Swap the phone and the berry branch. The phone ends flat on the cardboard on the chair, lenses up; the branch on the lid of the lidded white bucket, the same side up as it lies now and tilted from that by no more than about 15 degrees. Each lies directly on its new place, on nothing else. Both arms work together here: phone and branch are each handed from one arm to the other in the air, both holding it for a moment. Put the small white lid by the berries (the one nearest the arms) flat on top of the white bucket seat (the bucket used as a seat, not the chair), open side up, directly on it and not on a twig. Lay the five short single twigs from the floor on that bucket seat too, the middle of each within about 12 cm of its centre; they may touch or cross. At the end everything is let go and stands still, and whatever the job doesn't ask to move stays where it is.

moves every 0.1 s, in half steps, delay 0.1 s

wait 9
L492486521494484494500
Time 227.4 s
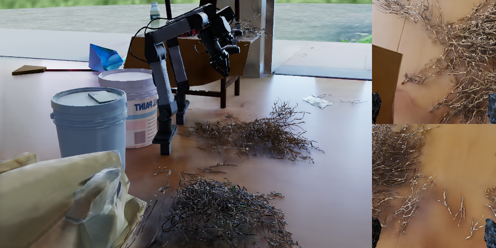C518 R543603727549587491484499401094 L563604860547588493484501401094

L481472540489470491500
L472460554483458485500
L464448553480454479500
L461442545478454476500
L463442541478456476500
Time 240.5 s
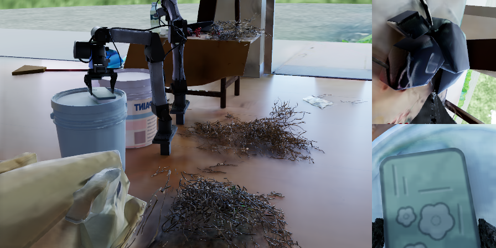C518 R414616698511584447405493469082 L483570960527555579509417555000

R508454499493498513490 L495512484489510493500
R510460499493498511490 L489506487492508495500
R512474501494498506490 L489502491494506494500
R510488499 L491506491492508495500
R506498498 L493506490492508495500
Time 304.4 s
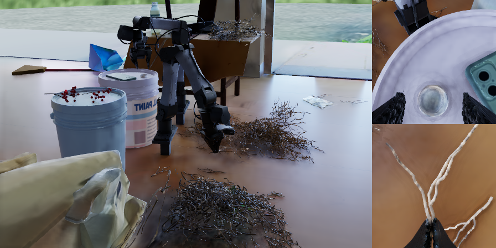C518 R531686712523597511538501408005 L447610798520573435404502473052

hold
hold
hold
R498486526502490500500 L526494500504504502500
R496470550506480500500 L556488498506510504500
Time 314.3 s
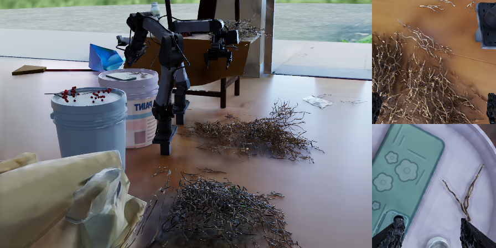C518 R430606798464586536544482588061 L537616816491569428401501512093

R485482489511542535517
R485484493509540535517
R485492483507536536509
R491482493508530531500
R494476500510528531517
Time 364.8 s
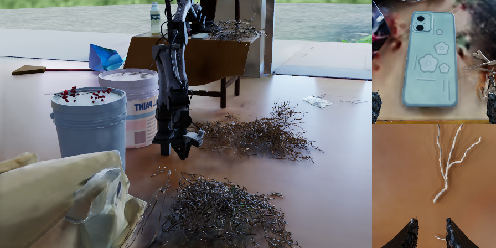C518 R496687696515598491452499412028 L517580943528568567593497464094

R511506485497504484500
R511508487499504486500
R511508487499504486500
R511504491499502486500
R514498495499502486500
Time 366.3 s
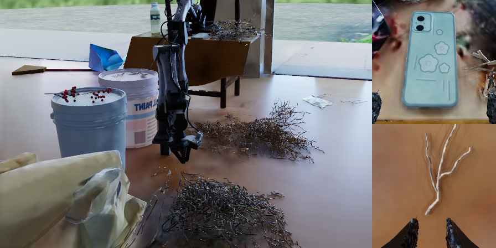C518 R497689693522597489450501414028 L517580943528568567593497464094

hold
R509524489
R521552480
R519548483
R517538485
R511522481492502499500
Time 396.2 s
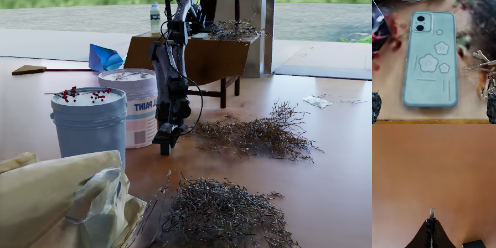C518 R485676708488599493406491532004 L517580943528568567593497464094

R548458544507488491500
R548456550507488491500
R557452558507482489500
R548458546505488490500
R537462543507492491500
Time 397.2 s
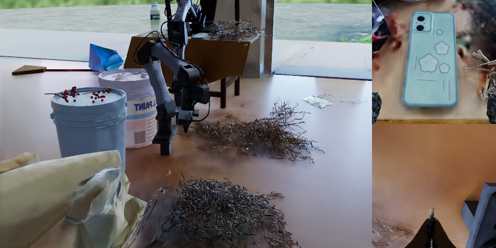C518 R498667725492600500401492507004 L517580943528568567593497464094

R521474518501500492500
R521476516501500490500
R523474514501500490500
R521474514501500490500
R521478510501500492500
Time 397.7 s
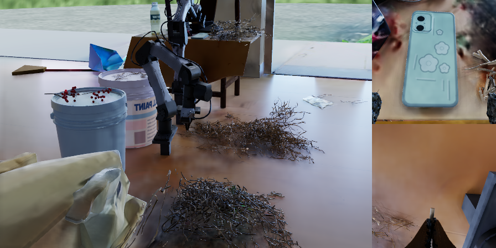C518 R499665728493600502400493504004 L517580943528568567593497464094

R517480507499502492500
R514482503499504492500
R514484503499504492500
R514484501499504492500
R514484501499504492500
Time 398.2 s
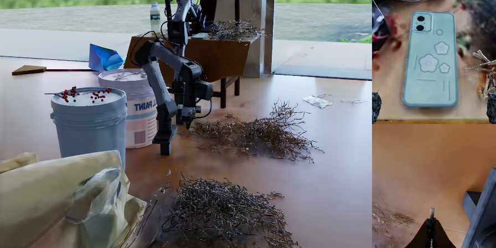C518 R500664728494600502400494503004 L517580943528568567593497464094

R512486501497504492500
R506492502
R502496502
hold
hold
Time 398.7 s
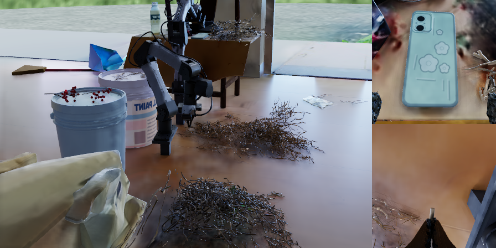C518 R501663729497600501400497505004 L517580943528568567593497464094

hold
hold
R517476537506484498500
R534452576512468495500
R538428607517458491500
R527418618521460490500
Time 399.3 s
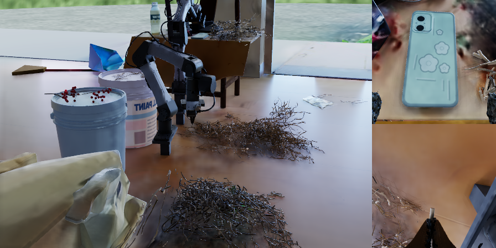C518 R508656737500600504401501487004 L517580943528568567593497464094

R505416620524466494500
R495414621524466496500
R483414618524466498500
R475414614524466496500
R466418607524466496500
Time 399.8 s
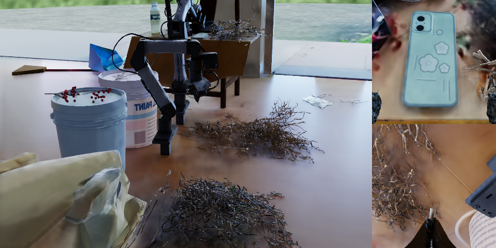C518 R511638762506598517411513457004 L517580943528568567593497464094

R464422601524466496500
R461428593526466494500
R461432589525466492500
R462440583525464490500
R464442581527464486500
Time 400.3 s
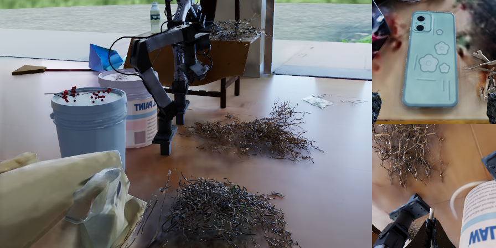C518 R504622781505594533428527436004 L517580943528568567593497464094

R468448579527466484500
R472450580531466480500
R478450584534466475500
R487448587538466471500
R487446591542468471500
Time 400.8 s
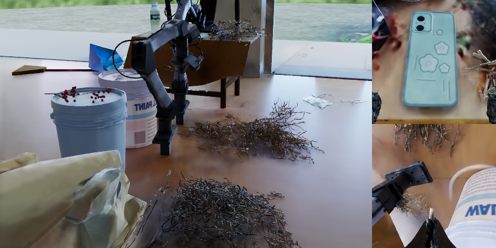C518 R494615794501589546450540424004 L517580943528568567593497464094

R485442595544468469500
R481442596546466468500
R477442596546466468500
R473444594546468470500
R467448593544468471500
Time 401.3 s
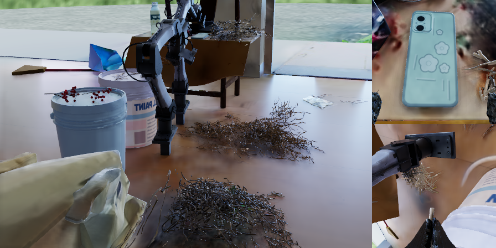C518 R483606809495576564480563425004 L517580943528568567593497464094

R486460573534480475500
R479468568530480476500
R469470569528478476500
R467474565524478478500
R461480561520476476500
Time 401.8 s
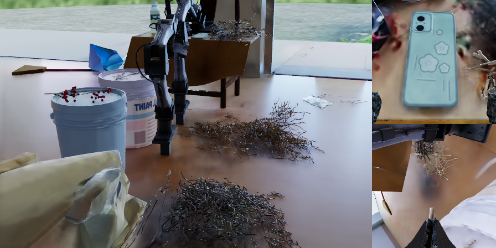C518 R472602816488569571500572430004 L517580943528568567593497464094

R454482560516474475500
R456480556516476477500
R452478550512474473500
R445478546510470471500
R459476537512478475500
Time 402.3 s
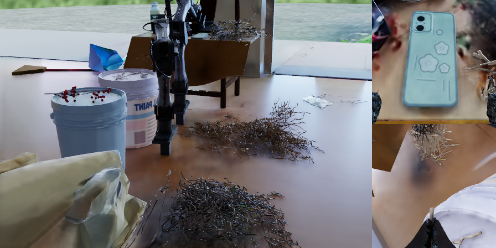C518 R459602821480572566523569431004 L517580943528568567593497464094

R462492523504478474500
R459504513496476470500
R446508506489468465500
R446516502487466461500
R455522491485468459500
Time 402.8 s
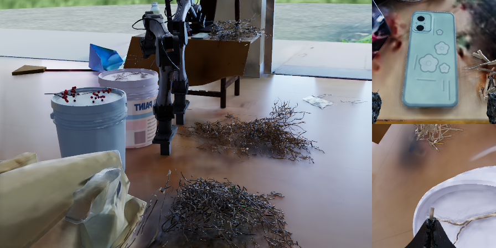C518 R447602820478579556544560433004 L517580943528568567593497464094

R463524487485468457500
R469526482485468457500
R472528480485468455500
R476532478485468455500
R480532477484468453500
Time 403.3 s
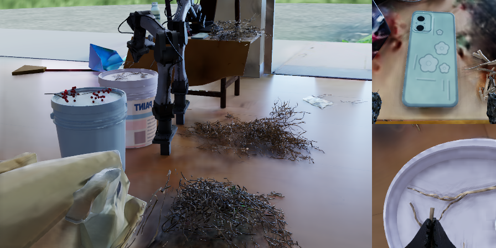C518 R436606814485590540570539440004 L517580943528568567593497464094

R486536479487470455500
R493534485491474459500
R499532490493478464500
R504522500498484472500
R504518506500488478500
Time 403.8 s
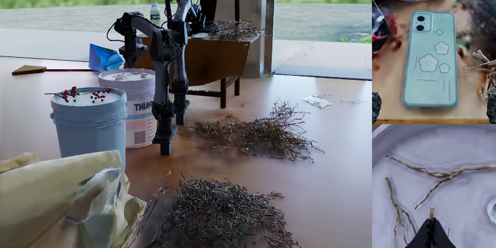C518 R431612808497596529585518450004 L517580943528568567593497464094

R505520508501490482500
R503522508501490482500
R503528508501490482500
R505528510501492482500
R507532510499494482500
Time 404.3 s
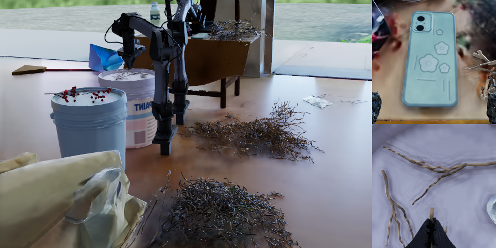C518 R431612807498596529587516453004 L517580943528568567593497464094

R507536512501494484500
R507534512501494484525
R505528514501496486525
R501518518505496490515
R501516518505496490500
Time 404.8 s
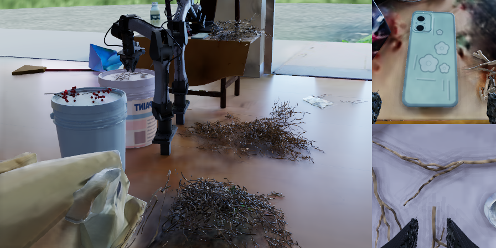C518 R431615807501596527588512454028 L517580943528568567593497464094

R501516518505496490500
R501516518505496490500
R501516516503496492500
R499512514
R497506510
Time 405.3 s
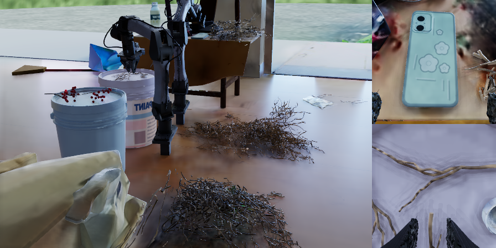C518 R432617808505596527589508455028 L517580943528568567593497464094

R497502508
hold
hold
hold
hold
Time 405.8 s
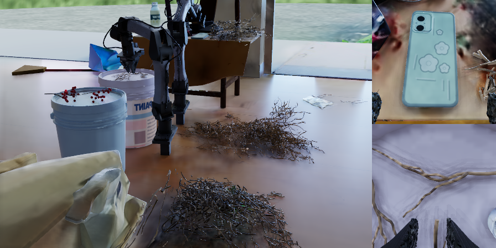C518 R431617809505596529589509456028 L517580943528568567593497464094

hold
R502482504502502504500
R503464510505502508500
R516446529515504517500
R532432548528506528500
R550436554537508533500
R554434554545504539500
R533448534536498529500
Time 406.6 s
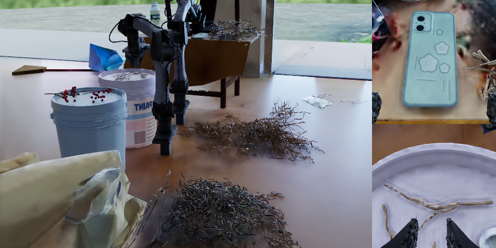C518 R442609817497590544584526452028 L517580943528568567593497464094

R531458536536496525500
R535466539540496521500
R545470537538498521500
R552466524537498517500
R553466514535494515500
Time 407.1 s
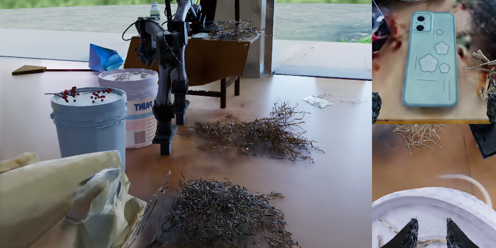C518 R453609822494582556580537453028 L517580943528568567593497464094

R563478507531494510500
R540478505527492508500
R529484492517490507495
R529494480509490507495
R544506467500494506500
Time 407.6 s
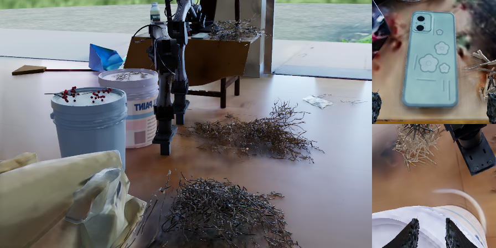C518 R468612820497579561578540452024 L517580943528568567593497464094

R530502470500494506500
R521508454492492507500
R518518442485492509500
R529530428477496510500
R513520439483494509500
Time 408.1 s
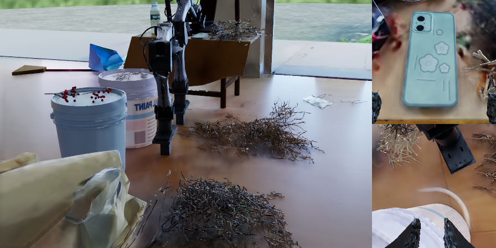C518 R478616813499584554576536446024 L517580943528568567593497464094

R507522433481494512495
R506522425477496514495
R514526417473500514500
R513530413473500516500
R511534411473500516500
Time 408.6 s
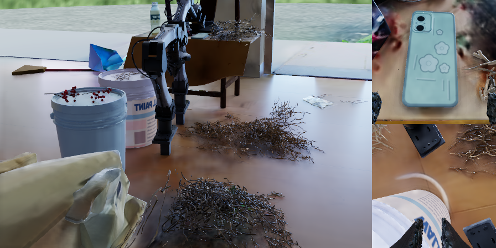C518 R485622802499592539572528436019 L517580943528568567593497464094

R513536411475500516500
R499522434483496515500
R499522438487496513500
R503526438489498511500
R515536429487502509500
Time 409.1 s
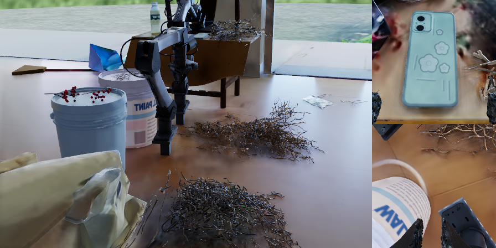C518 R493630789497597524566520428019 L517580943528568567593497464094

R504524446493498509500
R506524447492496505500
R512528443492496501500
R519538432490500501500
R512526449492498499500
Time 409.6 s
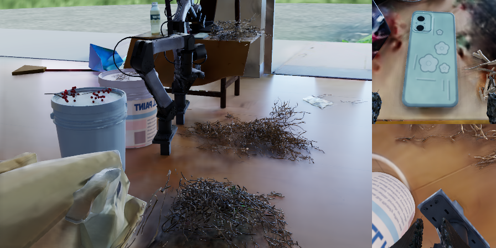C518 R499638777495599516561515423019 L517580943528568567593497464094

R516526451494496496500
R522528448494496494500
R529538436492500495500
R523526454493496492500
R522528452493494492500
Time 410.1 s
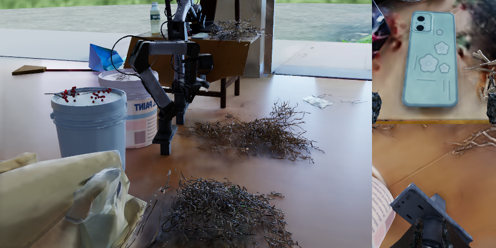C518 R503647764495600507559508420019 L517580943528568567593497464094

R524530446491496493500
R525538432490502495500
R520528450492498495500
R520528448492496497500
R522530442492498497500
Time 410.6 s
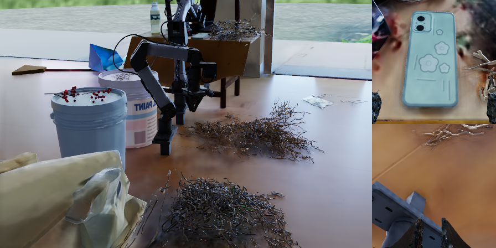C518 R507653754497600500557502418019 L517580943528568567593497464094

R523536428488502499500
R518528446492498499500
R520526444492498497500
R519526436490500497500
R518532422488504499500
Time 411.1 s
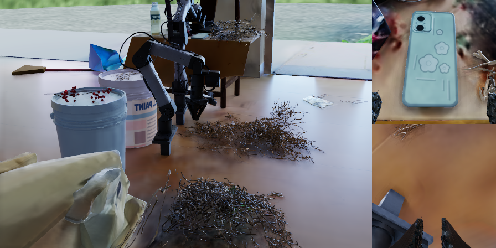C518 R510661739494600492552496415019 L517580943528568567593497464094

R515524441490500499500
R517522438490500497500
R519522432490500495500
R518528418490504497500
R515522437492502497500
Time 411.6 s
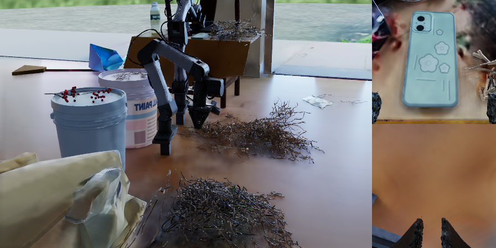C518 R512667725493599486549491413019 L517580943528568567593497464094

R517520436490500495500
R519520430489500493500
R516526417488504495500
R515520435490502495500
R517518433487500493500
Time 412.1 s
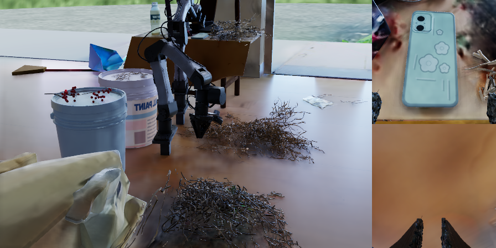C518 R513672712493598480546485412019 L517580943528568567593497464094

R518518426487500491500
R513524413487504493500
R515518431489502493500
R518514426485502491500
R522512416483502489500
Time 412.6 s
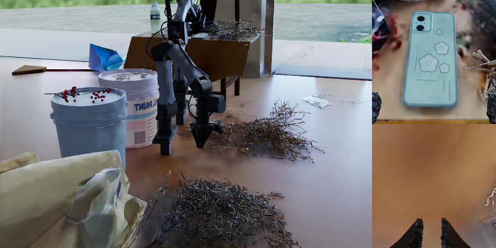C518 R513678700492596475544481412019 L517580943528568567593497464094

R519516402483504489500
R520508418485502489500
R525502412481500487500
R527502404479500486500
R522508394477502486500
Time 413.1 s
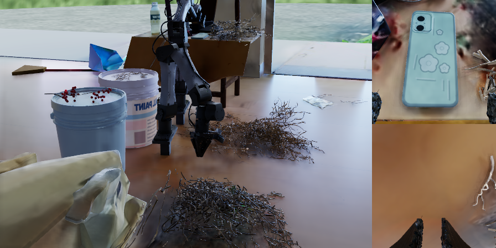C518 R512684689493595470542476412019 L517580943528568567593497464094

R519504408481502487500
R522502416481500487500
R524500424481500487500
R521502430483500489500
R519500438485500489500
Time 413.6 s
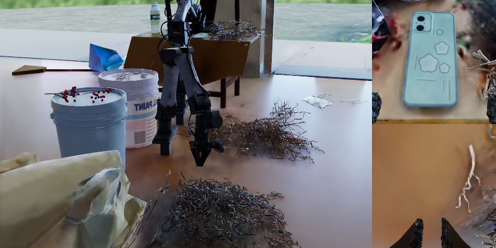C518 R512689678494593464540469414019 L517580943528568567593497464094

R519496440487500489500
R520492446487502489500
R518492450489502491500
R519492454489500491500
R517494455489500491500
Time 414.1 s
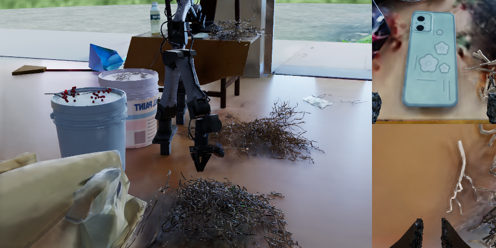C518 R512692673495592461540466415019 L517580943528568567593497464094

R515494455489502491500
R515490459491502491500
R515488465493502492500
R518484469493500492500
R516484471493500492500
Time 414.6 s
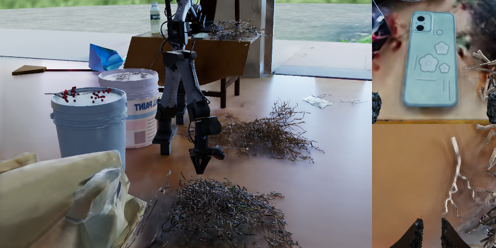C518 R512693671495591460539465415019 L517580943528568567593497464094

R514486475493502492500
R514486475493502492500
R514488479495502492500
R511492485498500494500
R506498496
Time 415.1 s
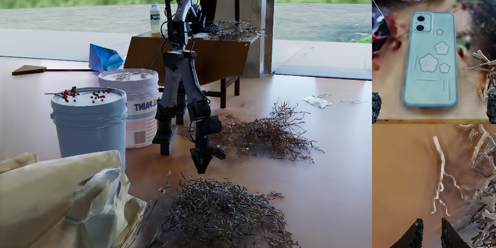C518 R513691667497590457538461416019 L517580943528568567593497464094

R504504502
R502504504
R502502504
R502502504
hold
